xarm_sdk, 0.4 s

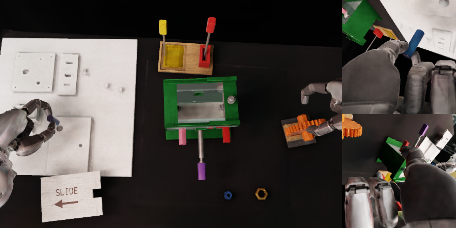R 426 -249 210, -27 38 -89, -95 5 31, 57, tips -50 -65 201, -47 -131 200, -20 -78 101, 0 -78 92, 18 -85 81. L 442 332 120, 28 -55 -79, 90 44 1, 13, tips -44 87 192, -42 108 192, -20 76 99, 0 77 93, 18 84 83. Camera 248 51 965, 24 0 -97, 0 -100 0
right.set_servo_cartesian([425.6, -249.2, 209.5, 160.6, 20.2, -99.6])
right.set_gripper_position(515)
right.move_thumb(-50.3, -64.9, 201.0)
right.move_index(-46.8, -130.8, 200.4)
right.move_middle(-19.9, -77.5, 100.6)
right.move_ring(-0.2, -77.9, 92.3)
right.move_little(18.2, -84.9, 80.9)
left.set_servo_cartesian([441.9, 331.8, 120.3, 179.6, 38.1, 116.1])
left.set_gripper_position(120)
left.move_thumb(-43.7, 86.6, 191.8)
left.move_index(-42.4, 107.7, 191.7)
left.move_middle(-20.2, 75.8, 98.8)
left.move_ring(-0.4, 76.9, 93.1)
left.move_little(18.4, 83.5, 82.7)

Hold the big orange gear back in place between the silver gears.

right.set_servo_cartesian([431.8, -280.8, 175.1, 177.3, 4.0, -75.3])
right.set_gripper_position(297)
right.move_thumb(-44.8, -76.5, 198.5)
right.move_index(-41.2, -116.5, 198.0)
left.set_servo_cartesian([441.5, 342.6, 68.8, 180.1, 37.9, 118.4])
left.set_gripper_position(0)
left.move_index(-42.3, 107.6, 191.7)
